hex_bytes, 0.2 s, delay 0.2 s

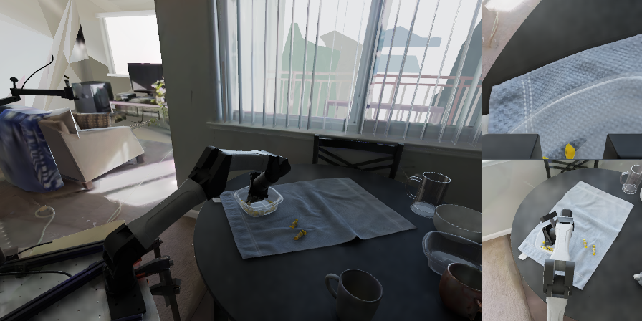R 37 566 873, -35 71 61, 92 37 11, 12. Camera 587, 0 40 92, 100 0 0

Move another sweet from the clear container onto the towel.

82F7F07D67EE80D7E9E44
